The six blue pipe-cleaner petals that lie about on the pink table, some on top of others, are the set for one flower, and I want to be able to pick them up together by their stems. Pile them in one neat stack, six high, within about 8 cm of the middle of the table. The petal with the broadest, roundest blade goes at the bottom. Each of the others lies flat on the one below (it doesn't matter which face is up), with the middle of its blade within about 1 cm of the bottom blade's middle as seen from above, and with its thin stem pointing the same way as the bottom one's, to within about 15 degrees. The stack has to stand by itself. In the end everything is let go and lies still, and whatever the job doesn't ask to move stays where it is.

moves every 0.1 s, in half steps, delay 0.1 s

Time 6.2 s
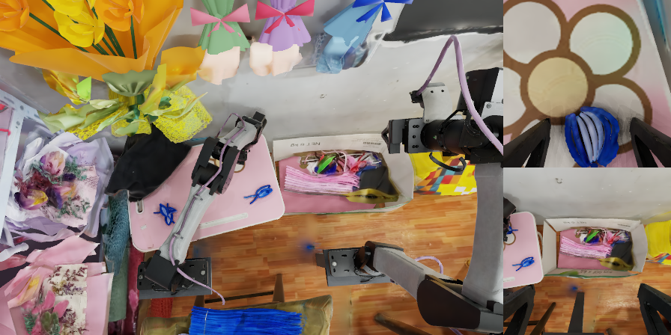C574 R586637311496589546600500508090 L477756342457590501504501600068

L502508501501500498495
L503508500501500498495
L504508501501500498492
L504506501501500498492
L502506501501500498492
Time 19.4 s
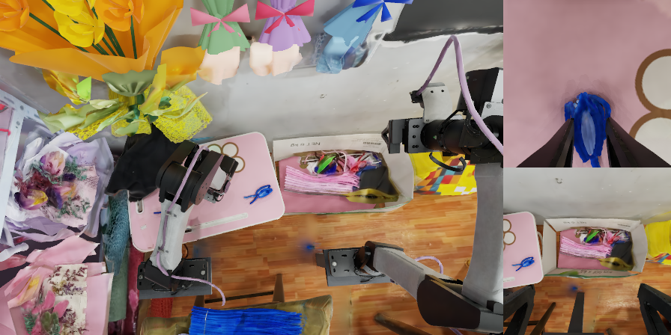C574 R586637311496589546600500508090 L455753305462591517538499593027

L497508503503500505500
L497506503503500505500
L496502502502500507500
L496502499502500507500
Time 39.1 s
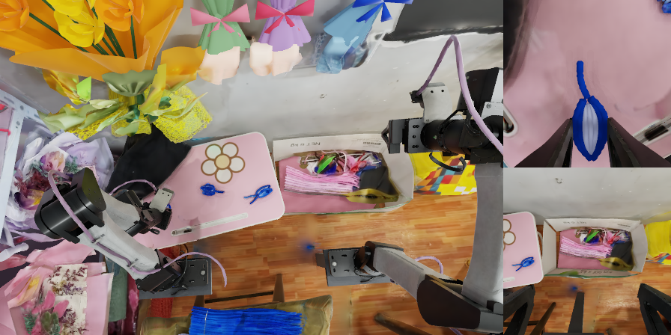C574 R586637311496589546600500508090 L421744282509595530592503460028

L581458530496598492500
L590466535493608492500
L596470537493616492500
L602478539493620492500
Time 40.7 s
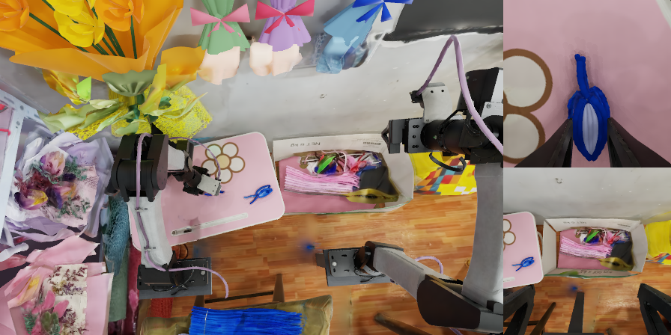C574 R586637311496589546600500508090 L456750304529595489467500406028

L504510498
L504506498
L504504495
L504502495
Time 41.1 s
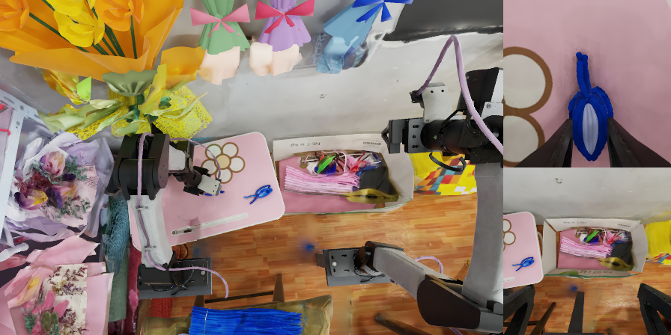C574 R586637311496589546600500508090 L456752305529595490467500406028

L504502495
L503502493
L503500493
L503500493
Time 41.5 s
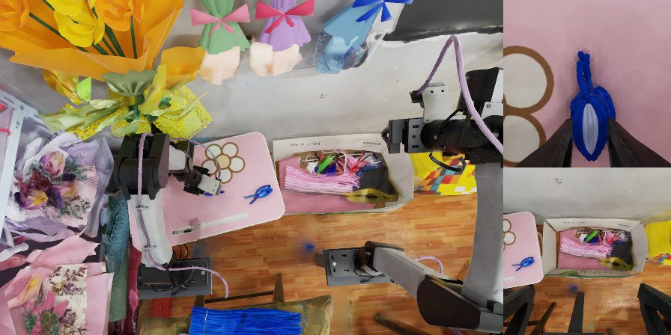C574 R586637311496589546600500508090 L456752305529595491467501406028

L503498493
L503498493
L503498493
L504500495
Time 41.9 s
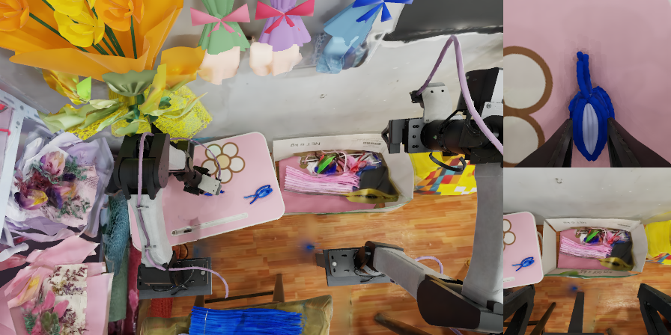C574 R586637311496589546600500508090 L456752305529595489467500406028

L503500497
hold
hold
hold
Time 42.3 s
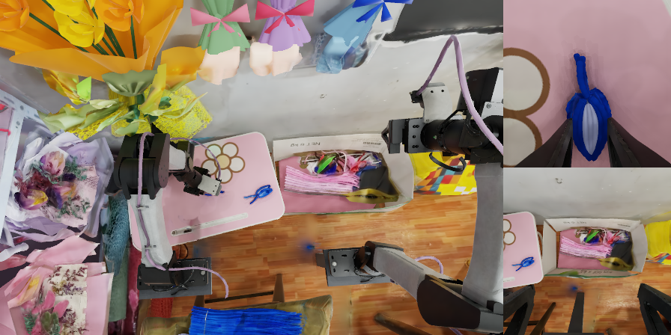C574 R586637311496589546600500508090 L456752304529595488467499406028

L502500501501500498523
L500500500500500500523
L500500500500500500514
hold
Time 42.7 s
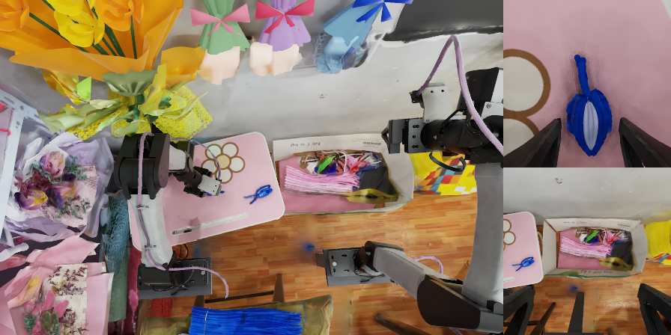C574 R586637311496589546600500508090 L456752304530595488467499406050

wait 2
L500490500
L500480500
L513450500501492498500
L526422503501486498500
L563406508502466494500
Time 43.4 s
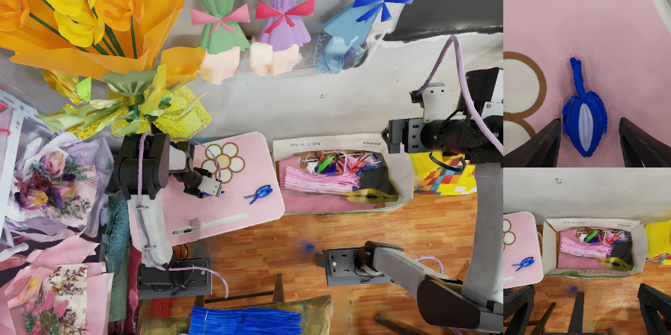C574 R586637311496589546600500508090 L457750302530594487467497406050

L594406514503450493500
L615430508502438491500
L622452509500430490500
L621468519504424488500
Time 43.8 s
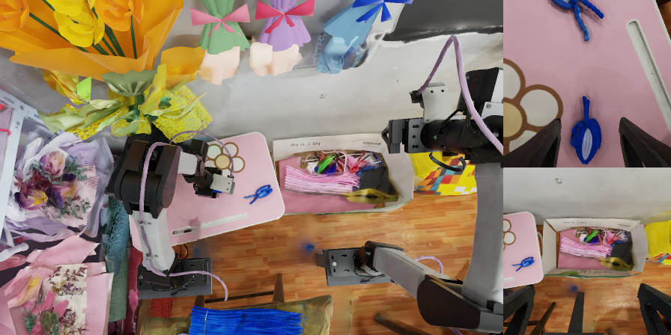C574 R586637311496589546600500508090 L472739300533594491483497401050

L623474530507422488500
L625480540513420487500
L629486548516418487500
L622504550517418488500
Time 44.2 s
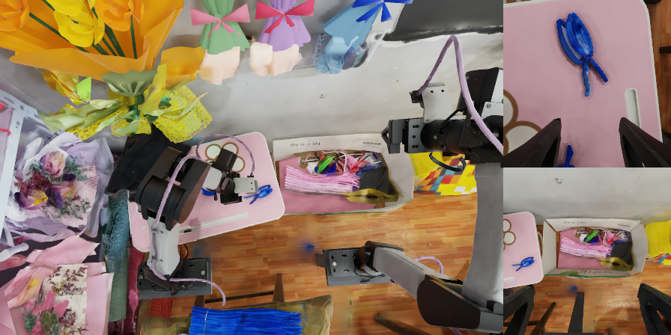C574 R586637311496589546600500508090 L491739297536593499512494401050

L616522548517418488500
L584540545515436491500
L562542550515454491500
L537516556518468491500
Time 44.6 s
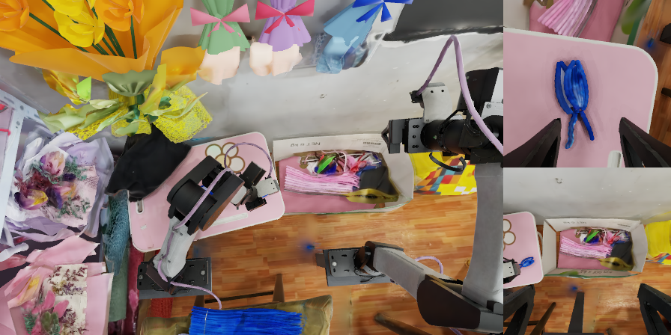C574 R586637311496589546600500508090 L508746295535593509538495408050

L520496555518478491500
L513484547516484493500
L510484542515488494500
L510484539514490496500
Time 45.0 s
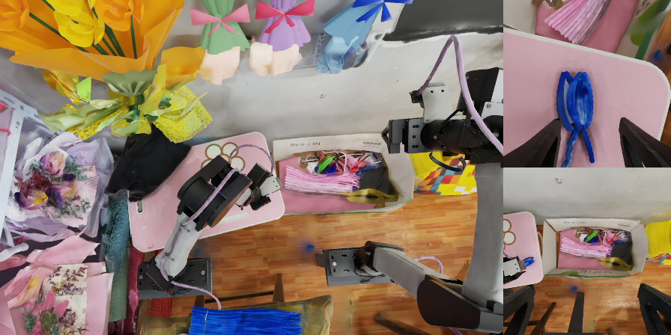C574 R586637311496589546600500508090 L510749297535593513546495411050

L508484538514492496500
L508486532513494497500
L506490521510496498500
L504492514507498498500
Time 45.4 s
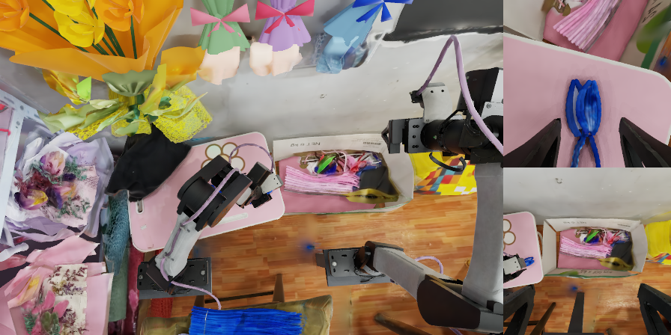C574 R586637311496589546600500508090 L511748301536592518548499412050

L502494507
L500496503
hold
hold
